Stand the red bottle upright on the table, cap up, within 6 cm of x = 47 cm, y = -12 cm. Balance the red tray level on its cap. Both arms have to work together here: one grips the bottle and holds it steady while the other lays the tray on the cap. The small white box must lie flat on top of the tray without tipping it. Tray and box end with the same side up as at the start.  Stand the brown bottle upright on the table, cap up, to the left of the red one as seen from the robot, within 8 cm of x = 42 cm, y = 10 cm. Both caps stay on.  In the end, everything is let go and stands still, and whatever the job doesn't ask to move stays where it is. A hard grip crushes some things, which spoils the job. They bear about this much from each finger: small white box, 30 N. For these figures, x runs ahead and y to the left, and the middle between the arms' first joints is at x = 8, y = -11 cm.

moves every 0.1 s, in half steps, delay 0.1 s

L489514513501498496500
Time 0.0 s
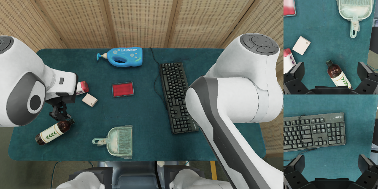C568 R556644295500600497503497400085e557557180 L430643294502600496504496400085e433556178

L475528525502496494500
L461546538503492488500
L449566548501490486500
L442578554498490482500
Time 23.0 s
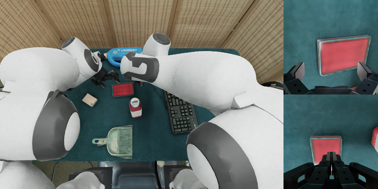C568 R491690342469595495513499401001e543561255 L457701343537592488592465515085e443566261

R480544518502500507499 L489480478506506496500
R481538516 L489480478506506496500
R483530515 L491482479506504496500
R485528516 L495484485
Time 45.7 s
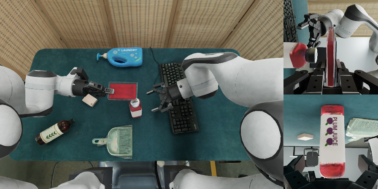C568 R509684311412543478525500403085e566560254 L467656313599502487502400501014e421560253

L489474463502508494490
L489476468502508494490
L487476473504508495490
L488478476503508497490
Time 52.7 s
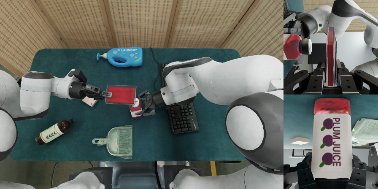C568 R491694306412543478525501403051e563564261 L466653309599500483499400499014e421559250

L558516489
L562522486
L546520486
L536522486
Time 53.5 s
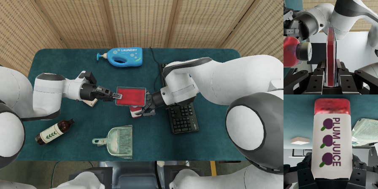C568 R491694306412543478525501403051e563564261 L476656307598499483499400501014e424559251

L523526492
L523528492
L520528493
L516524493
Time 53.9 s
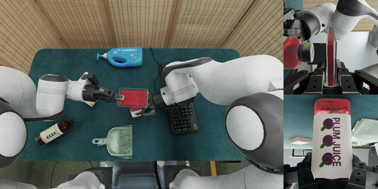C568 R491694306412543478525501403051e563564261 L479658307598499483499400501014e424560252

L511520494
L509516495
L508514497
L506510496
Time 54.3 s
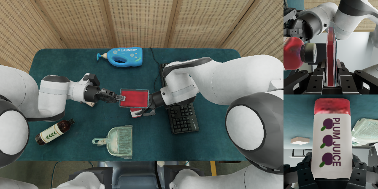C568 R491694306412543478525501403051e563564261 L479659306599500483500400500014e425560253

L503506497
hold
hold
L496498500
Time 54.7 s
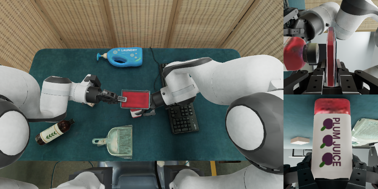C568 R491694306412543478525501403051e563564261 L480660306599500483500400500014e425560253

L497498501
hold
hold
hold
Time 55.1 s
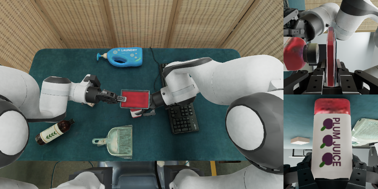C568 R491694306412543478525501403051e563564261 L480660306599500484500400500014e424560253

hold
L498502499
L498506499
L498512499
L496520499
L499524502
L500526504
L502522507
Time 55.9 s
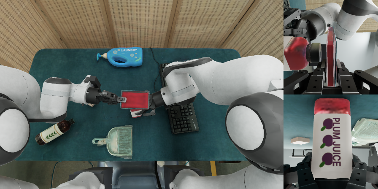C568 R491694306412543478525501403051e563564261 L480663305599500484500400500014e424561254

L501520509
L500518511
L497514507
L496512505
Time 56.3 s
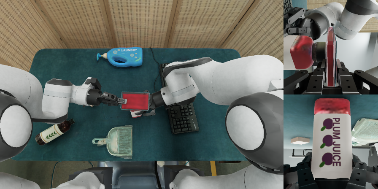C568 R491694306412543478525501403051e563564261 L480665305599500484500400500014e424562256

L495508507
L495506507
L497506507
L497506507
L497506507
L497506507
L498506506
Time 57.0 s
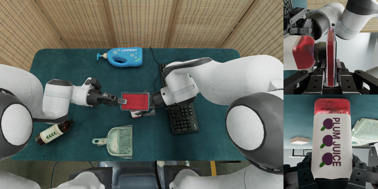C568 R491694306412542478525501403051e563564261 L480665305599500485499400500014e424562256

L497506503
L497506501
L498506499
L497504497
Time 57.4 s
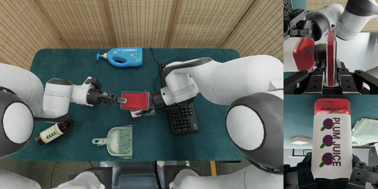C568 R491694306412542478525501403051e563564261 L480665306599499484499400500014e424563257

L497504497
L497504497
L497504497
L499502497499500502540
L500498500500500500540
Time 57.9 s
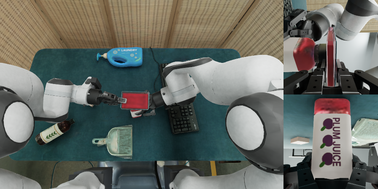C568 R491694306412542478525501403051e563564261 L480665306599499484499400500014e424563257

L500498500500500500540
L501494498501500498540
L480490501501500498540
L458488503501500498529
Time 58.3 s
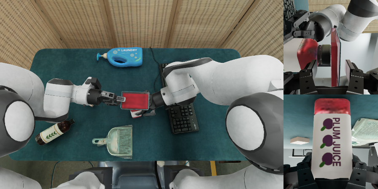C568 R491694305412542478525501403051e563564261 L479667307599500485500400500058e423564258

L431488507506506500518
L412486510511512500506
L423484510512512498500
L438486510519520501500
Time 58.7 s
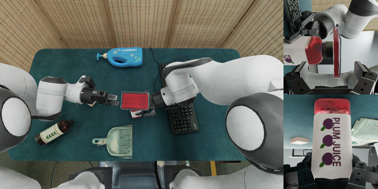C568 R491694305412542478525501403051e563564261 L468668308598504482503400496075e421564259

L455488506526528506500
L464488505533534509500
L465486508534538511500
L467488508536538512500
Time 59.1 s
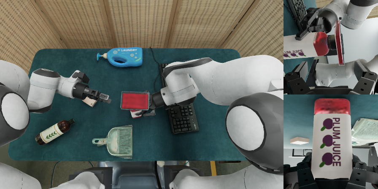C568 R491694305412542478525501403051e563564261 L460669310595514471508402480075e419566260

L469490507536540512500
L471494508536540512500
L473496509535540514500
L472500510537538515500
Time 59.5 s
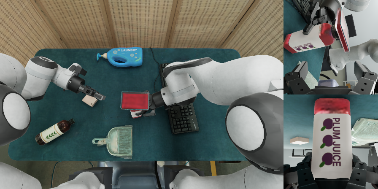C568 R491694305412542478525501403051e563564261 L453670312586528458510409460075e420566260

L472500510537538515500
L472500510537538515500
L473498509536538517500
L475496509538538517500
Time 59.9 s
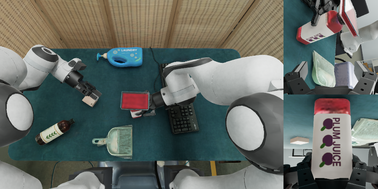C568 R491694305412542478525501403051e563564261 L447673314574544450508419442075e421566261

L475494509538536517500
L476490506538536517500
L475488503538536517500
L474488500540536518500
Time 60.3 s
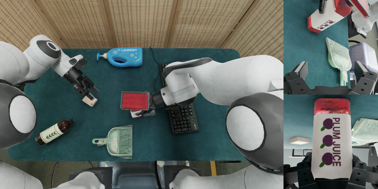C568 R491694305412542478525501403051e563564261 L441677318560560447503432427075e423565260

L477488499540536518500
L478490496540536518500
L480494490538536517500
L482498484539534515500
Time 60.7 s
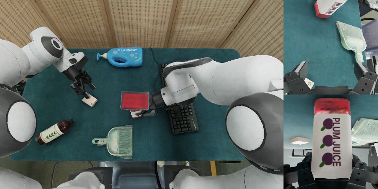C568 R491694305412542478525501403051e563564261 L435680322544575451493448415075e425563257

L483500483539534515500
L482502480538534517500
L483504478538534517500
L487506478538534517500
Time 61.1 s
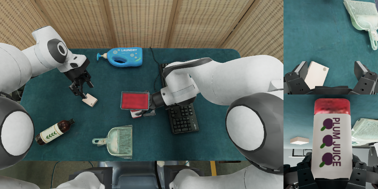C568 R491694305412542478525501403051e563564261 L430684325529587461481465408075e427560252

L490506477538534517500
L491508475538534517500
L491510475538534517500
L491510473538534517500
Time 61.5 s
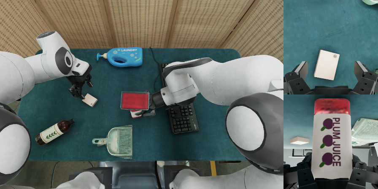C568 R491694305412543478525501403051e563564261 L426690327515596475466481408075e428557248

L492506471535530514500
L497498469528522511500
L499494470522518509500
L498492471519516507500
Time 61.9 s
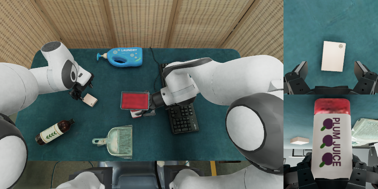C568 R491694305412543478525501403051e563564261 L424694327506599489454492411075e429556245

L500492474519514507500
L502488473513510505500
L502490473511506504500
L502490473509506504500
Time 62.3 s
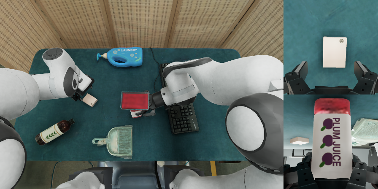C568 R491694305412543478525501403051e562564261 L422696328502600495448497415075e429555244

L501488475509504504500
L502486473507502503500
L504484474
L504482474
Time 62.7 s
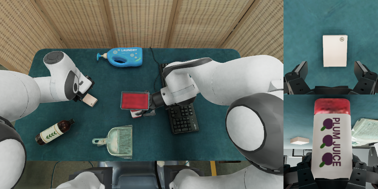C568 R491694305412543478525501403051e562564261 L422697328501600499446499416075e429555244

L504480474
L506480474
L506480474
L505480476
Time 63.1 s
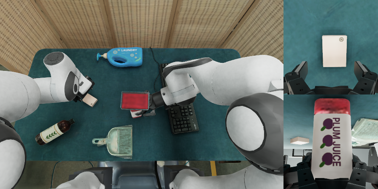C568 R491694305412543478525501403051e562564261 L422697327501600498446499416075e429555243

L505480483
L502484490
L499490497
hold
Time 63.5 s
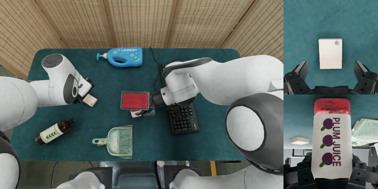C568 R491694306412543478525501403051e562564261 L423694324501600500446500416075e430554239

L499504504
L500506504
L500506504
L500506504
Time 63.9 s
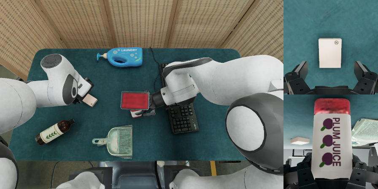C568 R491694306412543478525501403051e562564261 L423694324501600500447501415075e430553238

L500506504
L499506504
L499506504
L499506504
L499506504
L500506504
L500504506
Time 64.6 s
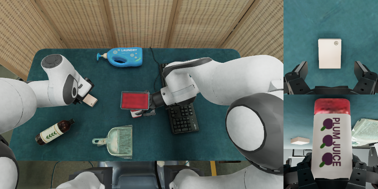C568 R491694306412543478525501403051e562564261 L423695324501600500447500415075e430553239

L500502506
L500500506
L500498504
hold
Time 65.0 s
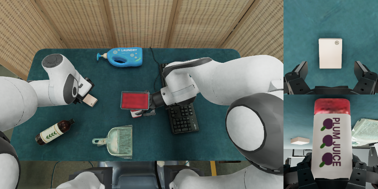C568 R491694306412543478525501403051e562564261 L423695325500600500447500415075e430554240

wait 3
L501516498
L501534498
L499556504
L499570508
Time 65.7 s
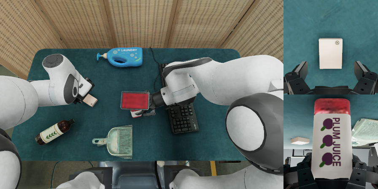C568 R491694306412543478525501403051e562564261 L423697325500600499447500415075e429555242

L499572513
L499558513
L501546513
L502536512
